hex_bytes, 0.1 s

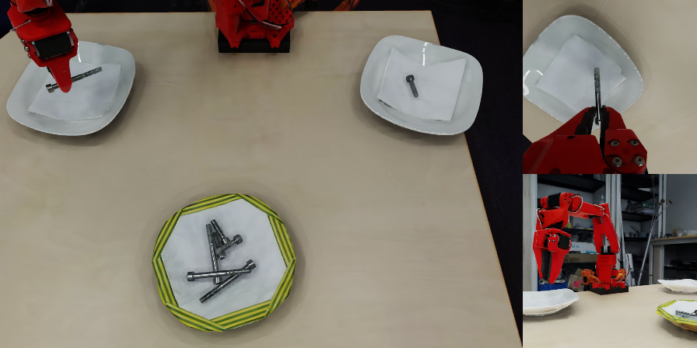R -226 388 322, -13 99 -8, 56 1 -83, 5. Camera 457, 0 88 47, 100 0 0

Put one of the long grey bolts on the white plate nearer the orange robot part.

8117CB83280582E814FFF
